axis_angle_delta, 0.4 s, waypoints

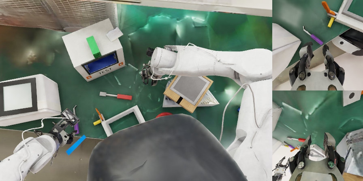R 408 -154 49, 3 23 -97, -50 -84 -22, 42. L 298 259 115, 27 -31 -91, -88 -47 -10, 32. Camera 179 -8 1038, 19 -7 -98, -34 -94 0

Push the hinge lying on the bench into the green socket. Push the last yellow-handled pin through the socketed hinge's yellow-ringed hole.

right position: 5.5 -9.3 1.5; rotation: -0.51 -0.10 0.86 27.3; gripper: 4.2
left position: -0.6 3.0 -1.3; rotation: -0.18 0.02 0.98 27.9
